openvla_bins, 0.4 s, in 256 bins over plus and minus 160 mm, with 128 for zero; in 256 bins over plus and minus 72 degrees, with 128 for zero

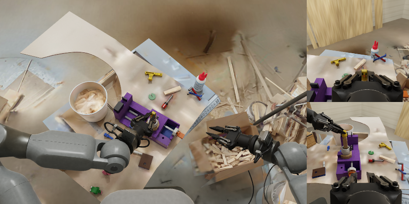R 226 115 980, -70 -18 69, 55 -75 37, 27. L -1 49 998, 41 -46 79, 86 48 -17, 16. Camera 1113, 1 -44 -90

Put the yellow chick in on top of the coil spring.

128 128 128 128 128 128 75 128 131 134 128 128 128 0
